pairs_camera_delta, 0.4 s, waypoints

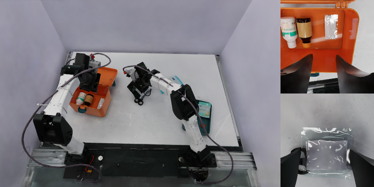R -6 -14 1113, -41 23 88, 59 -68 45, 82. L -263 -22 935, 8 12 99, 97 19 -11, 39. Camera 978, 0 -51 -86

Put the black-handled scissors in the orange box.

R: position x=+48 y=-31 z=-43 rotation rx=+5.1 ry=-3.4 rz=+1.9 grip=-11 | L: position x=+60 y=+13 z=-7 rotation rx=+0.2 ry=+3.1 rz=+3.7 grip=+1
